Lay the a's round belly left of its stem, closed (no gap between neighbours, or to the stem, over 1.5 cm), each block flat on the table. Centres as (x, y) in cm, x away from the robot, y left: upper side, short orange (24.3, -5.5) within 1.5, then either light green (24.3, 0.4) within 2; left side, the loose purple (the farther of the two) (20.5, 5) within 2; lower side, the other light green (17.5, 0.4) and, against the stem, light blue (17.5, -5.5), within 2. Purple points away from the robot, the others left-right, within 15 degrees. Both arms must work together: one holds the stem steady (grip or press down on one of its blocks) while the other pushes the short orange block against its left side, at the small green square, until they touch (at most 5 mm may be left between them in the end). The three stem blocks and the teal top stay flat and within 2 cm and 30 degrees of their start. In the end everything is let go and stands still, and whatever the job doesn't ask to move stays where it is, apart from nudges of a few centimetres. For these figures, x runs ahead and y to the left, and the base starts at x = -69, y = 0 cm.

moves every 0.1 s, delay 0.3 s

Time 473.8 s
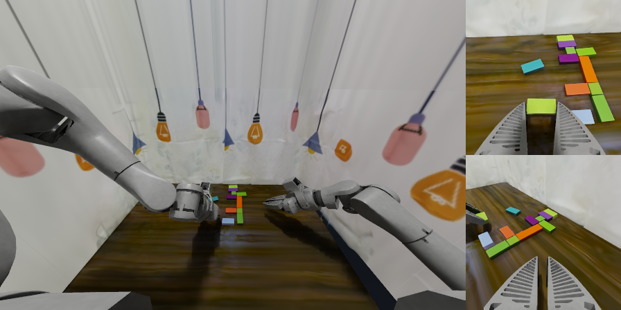C527 R541630373443564551566500575015e610589253 L476636361505582557600499492054e420500315 E500527

L499502494e521493505
L502499496
L501501495500499501490
L499502494e518498504
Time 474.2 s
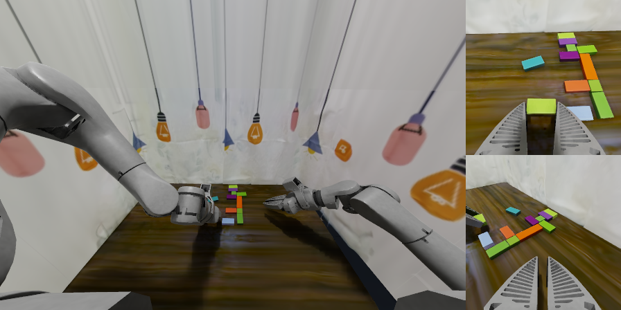C527 R541630373443564551566500575015e610589253 L476636359504582557600499494054e425499317 E500527

L499503493500498500490e522496504
L501501495
L501501495
L499503494499499501490
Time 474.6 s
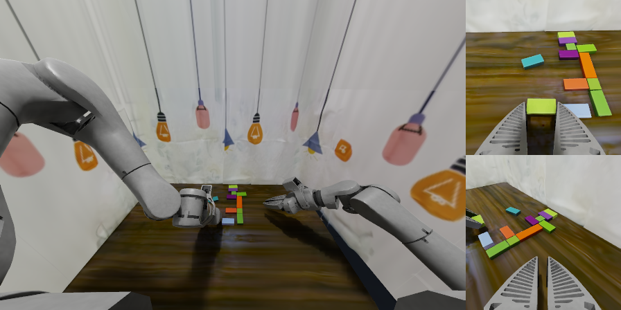C527 R541630373443564551566500575015e610589253 L477637357503582557600499496054e431497319 E500527

L498502495e519495502
L498502497e518494501
hold
hold
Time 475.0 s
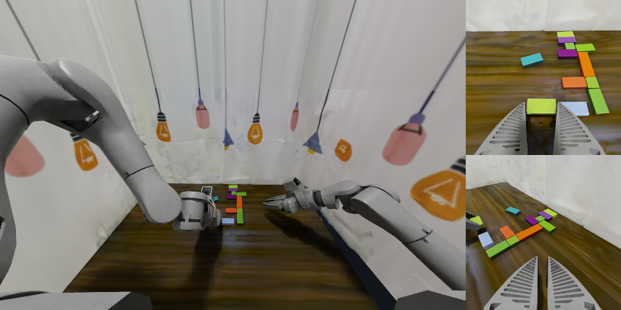C527 R541630373443564551566500575015e610589253 L477638356502583556600500498054e435497320 E500527

L498500499
L498500499
hold
hold
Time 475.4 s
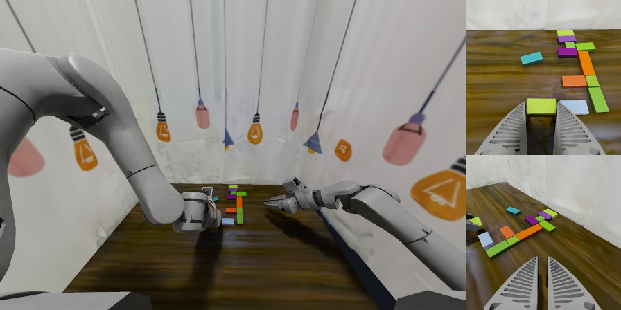C527 R541630373443564551566500575015e610589253 L477637356502582557600500497054e438496320 E500527

hold
L499503499500498500490
L499506497500496500490
L500507496500496500490
L500506497e519502503
L500506499e521498501
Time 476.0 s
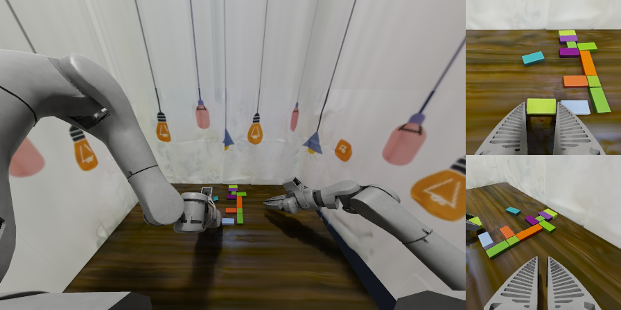C527 R541630373443564551566500575015e610589253 L477638355500582557600500500054e440496320 E500527

L502503501
L501504501
L501505500
L503504500e511502501
